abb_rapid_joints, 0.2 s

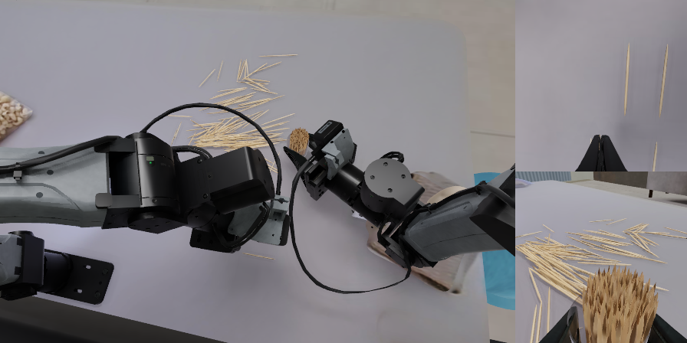R joints 54 131 45 78 -1 0, 294 16 39, 56 82 -14, 82 -57 0, 38. L joints -66 97 62 -42 0 23, 138 87 50, 10 -21 -97, -100 -3 -9, 2. Camera 47 -9 550, 34 16 -93, 19 -98 -10
T_ROB_R: MoveAbsJ [54.4,131.1,44.8,78.2,-1.2,0.0], vmax, fine, tool0;
T_ROB_R: g_MoveTo 38.4;
T_ROB_L: MoveAbsJ [-66.3,96.9,62.0,-42.0,-0.3,22.6], vmax, fine, tool0;
T_ROB_L: g_MoveTo 1.7;

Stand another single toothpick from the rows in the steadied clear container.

T_ROB_R: MoveAbsJ [54.3,130.5,44.5,76.6,-1.2,0.0], vmax, fine, tool0;
T_ROB_R: g_MoveTo 31.1;
T_ROB_L: MoveAbsJ [-63.8,86.6,54.9,-29.1,-0.1,18.2], vmax, fine, tool0;
T_ROB_L: g_MoveTo 1.3;
